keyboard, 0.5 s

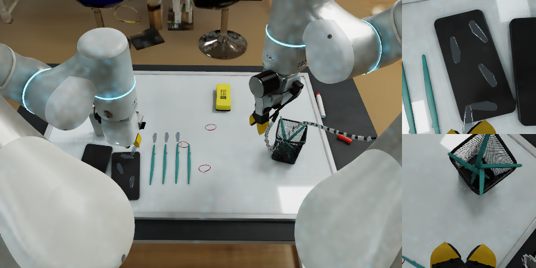R 155 672 580, -2 100 0, 58 1 -82, 17. L -188 779 602, 0 100 1, -97 -1 24, 7. Camera 836, 1 77 64, 100 -1 0

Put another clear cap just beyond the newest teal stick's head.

R> d35 f1 w10 e10 L> d112 w60 q13 x7
